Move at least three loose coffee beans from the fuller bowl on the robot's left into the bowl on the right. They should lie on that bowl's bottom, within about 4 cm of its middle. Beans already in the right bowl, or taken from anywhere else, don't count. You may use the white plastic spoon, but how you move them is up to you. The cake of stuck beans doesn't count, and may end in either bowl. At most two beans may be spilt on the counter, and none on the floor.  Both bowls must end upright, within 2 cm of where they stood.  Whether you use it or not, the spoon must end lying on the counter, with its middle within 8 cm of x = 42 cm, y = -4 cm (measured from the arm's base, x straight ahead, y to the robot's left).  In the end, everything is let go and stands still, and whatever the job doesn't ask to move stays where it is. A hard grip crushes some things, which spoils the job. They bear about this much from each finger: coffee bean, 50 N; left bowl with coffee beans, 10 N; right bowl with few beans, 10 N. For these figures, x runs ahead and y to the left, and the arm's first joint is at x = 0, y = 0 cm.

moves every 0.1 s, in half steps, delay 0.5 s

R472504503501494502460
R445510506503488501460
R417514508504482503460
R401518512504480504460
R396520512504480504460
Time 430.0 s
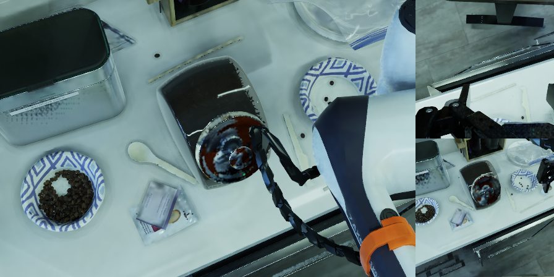C570 R566709310515597481401514492089e565627204

R399520513504482504461
R399520513504484504470
R400520515505484506479
R398518516504484507488
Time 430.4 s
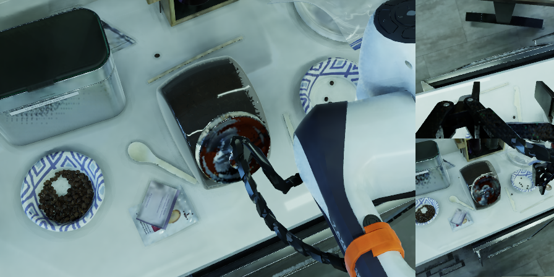C570 R558710310517597483402514484058e565627205

R398518516504484507500
R396516516504484507500
R395516519504482507500
R394516520503482505500
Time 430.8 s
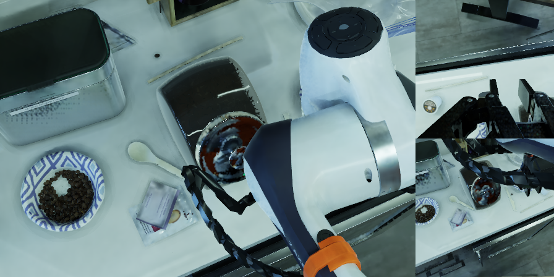C570 R543713311517598486404513474022e565626207

R391516519503482505500
R391516519501484506500
R391516519502484508500
R391518519502484508500
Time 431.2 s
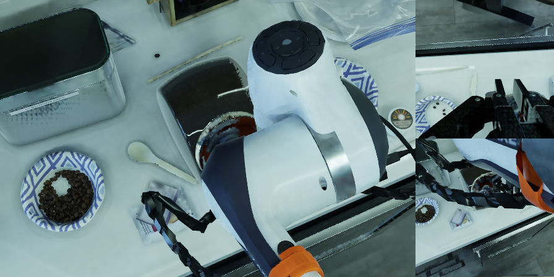C570 R530716312516598490407512464019e564625210

R391518519500484509500
R391518519500482509500
R391520519499482507500
R391520519499482507500
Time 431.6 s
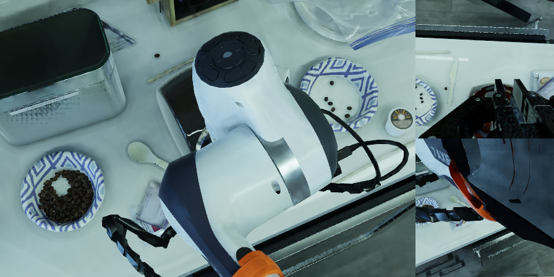C570 R515719313516599493412511454019e563625216

R391522519501482506500
R392522521501482506500
R395524522503482505500
R395524524503482505500
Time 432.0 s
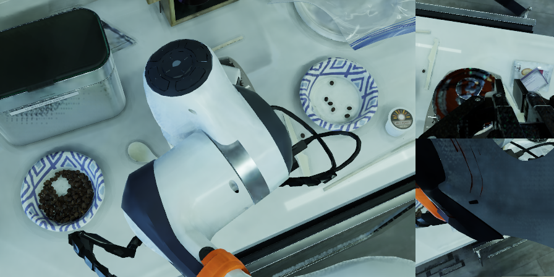C570 R501722315514599496417509445019e560624223

R396526525502482504500
R396528525502482504500
R395530526502480504500
R394532524503480505500
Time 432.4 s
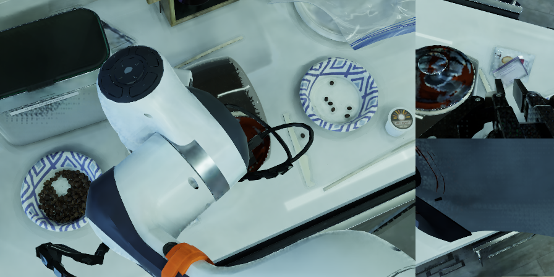C570 R487726316510599496422506437019e556625232

R394534524503482505500
R395534524501482506500
R395536524501482506500
R397540523501482506500
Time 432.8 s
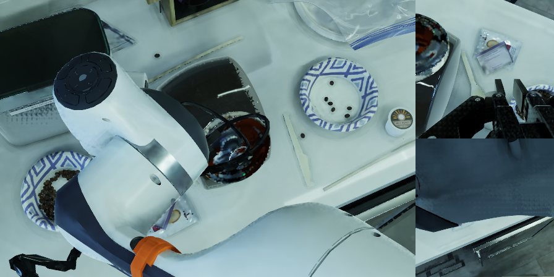C570 R473731317509600498430505429019e552627241

R397542523501480506500
R399548522501480506500
R399550522501480506500
R405556521501480506500
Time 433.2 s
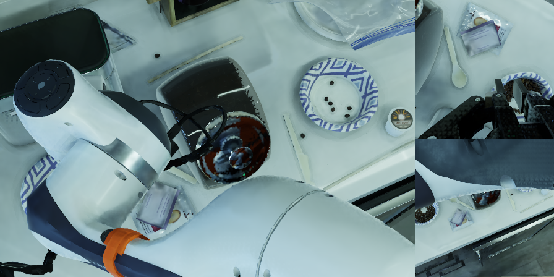C570 R460736318507600499437503422019e547630251

R411560523501478506500
R434546520500484504500
R447544520500484504500
R458540519500484504500
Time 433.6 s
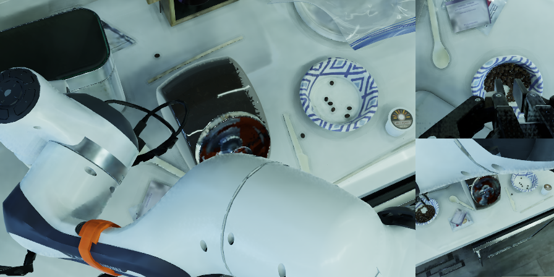C570 R447743319504600500445502416019e541636260

R462538519503484505500
R469534518502486504500
R476530514504488503500
R481524516504490503500
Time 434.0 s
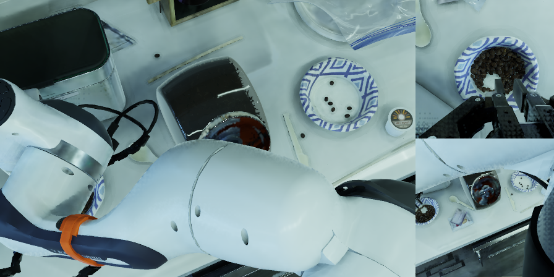C570 R437752320503600499451500413019e535642267

R486520516504492503500
R488516515504492503500
R490516516504494503500
R489516514504494503500
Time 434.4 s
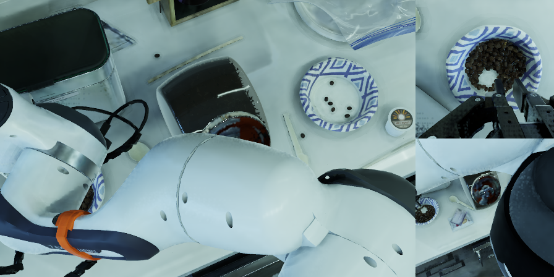C570 R434758321501600499456499410019e532646271

R491514513503494501500
R493510513503494501500
R491504513504494500500
R492500515505494502500
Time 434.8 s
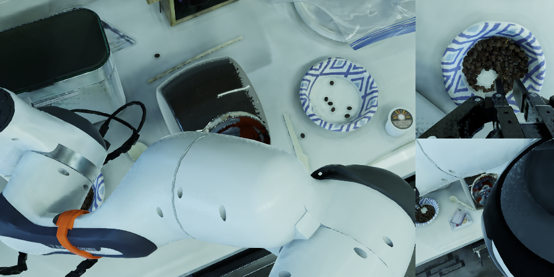C570 R433761321501600498457499410019e531647272

R492498515505494502500
R492496515505496502500
R494498514504496500500
R495498512
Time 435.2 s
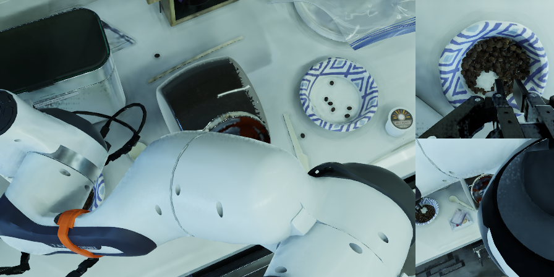C570 R433763321501600498458498409019e531648273

R495498507
R496498504
hold
hold
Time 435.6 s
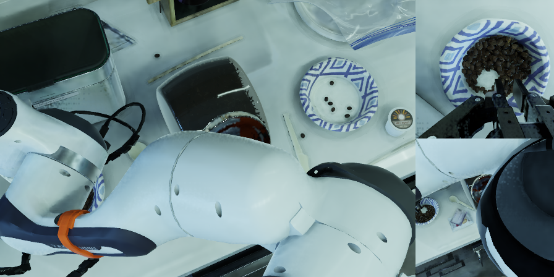C570 R433763322500600499458499409019e531648273

hold
hold
hold
hold
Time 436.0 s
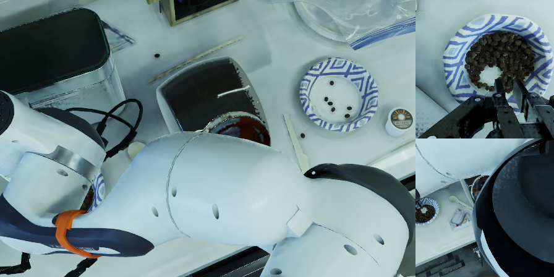C570 R432763323500600500460501409019e530649273

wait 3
R514518493500498504500
R523532488502498508500
R525534487503498510500
R528538488505498511500
R527534491505498511500
R525528492505498511500
R523516493504500507500
R520512495503500505500
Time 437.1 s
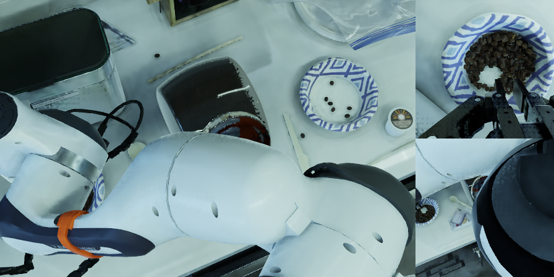C570 R432766322498600500460500408019e530649273

R515508495503500505500
R513510495503500505500
R512512496
R512514496
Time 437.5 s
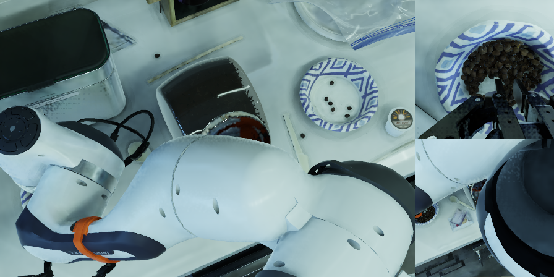C570 R434772321495600502461499408019e531649274

R510512497
R507512496
R505510497
R505506497
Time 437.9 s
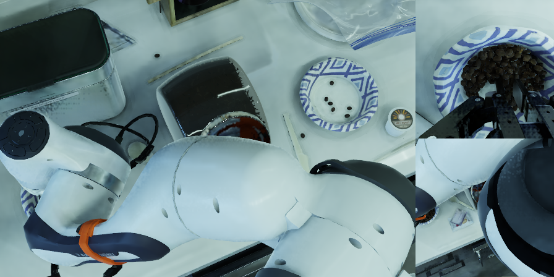C570 R435774321494600502461500408019e531649274

R504504496
R504504496
R504502496
R505502497
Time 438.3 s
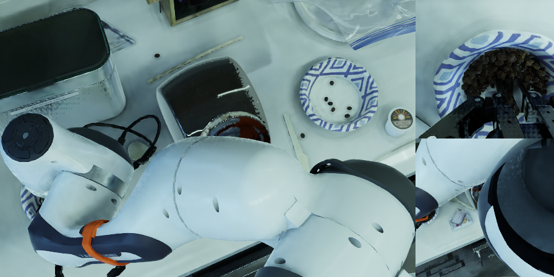C570 R436775321494600502462500408019e531649274

R506500499
R506498499
R508498498
R507498496
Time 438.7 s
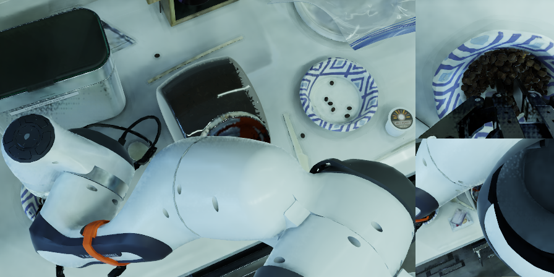C570 R435775321493600502462500408019e531649275

R507498496
R505498497
R503498496
hold
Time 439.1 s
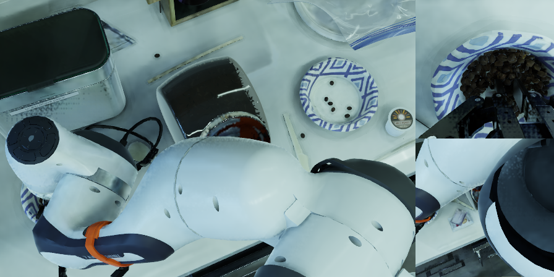C570 R435776321491600503462499408019e532649275

hold
hold
R501498497
R502496499
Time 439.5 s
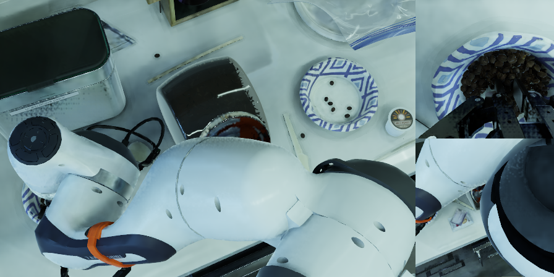C570 R436776321492600503461500408019e532649274

R502496499
R503496501
hold
hold
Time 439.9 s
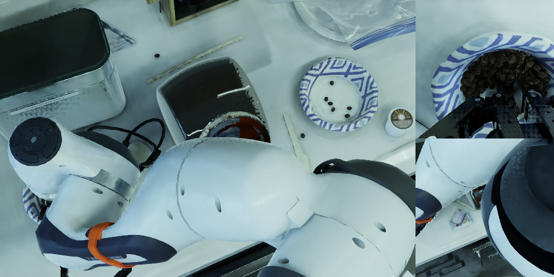C570 R436776321492600503461500408019e532649274

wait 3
R498498501500498500481
R498498501500498500481
R499500498500498500485
R500500500500498500494
R500500500500498500494
R500500500500498500494
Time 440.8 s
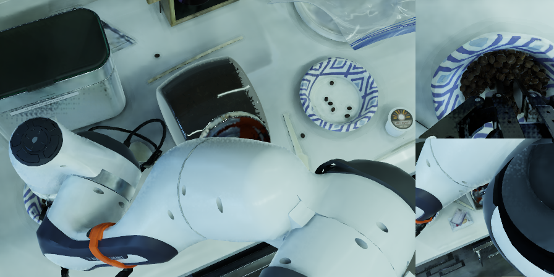C570 R437775321492600503461500408015e533648274

R500486500
R500472500
R513452495499504498494
R527434491498510496494
R551436481498518496494
R571444473498526496494
R589462464496532497494
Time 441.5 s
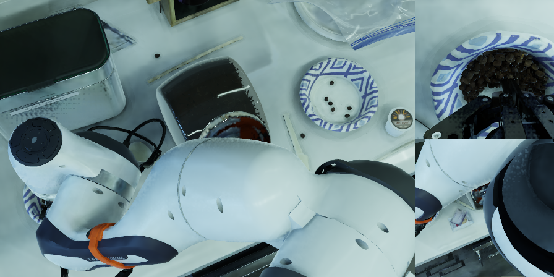C570 R436774321492600503461500408006e533647273

R600474459496536496494
R602484458496538497494
R599490457497542499494
R596492459498542501494
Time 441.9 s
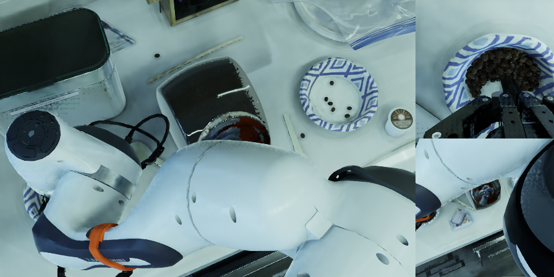C570 R441766320493600504456501410006e537643269

R594492459498544501494
R592492465501544502494
R591490468501544502494
R590490470502542504494
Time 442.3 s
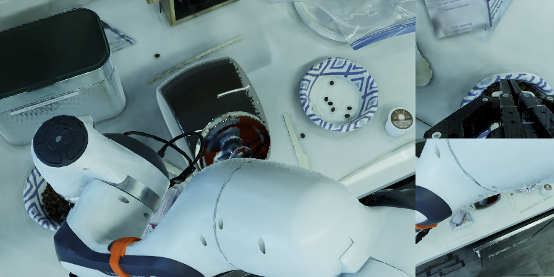C570 R455764315498600502442500418006e543635261

R592490474502542504494
R592490478502540504494
R592488483502538504494
R592488487502532504494
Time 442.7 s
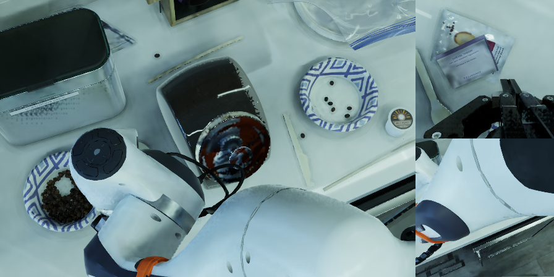C570 R470764309500600501428501431006e548630252

R589488491504528504494
R590488497504518504494
R590488502505510506494
R589488509505504506494
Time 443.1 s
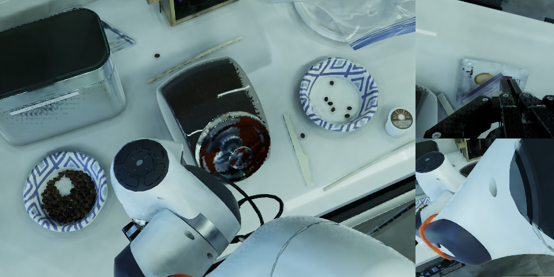C570 R484764305502600499416501445006e552627242

R589488516505502506494
R588490523505500506494
R585490531504500507494
R582490539504498507494
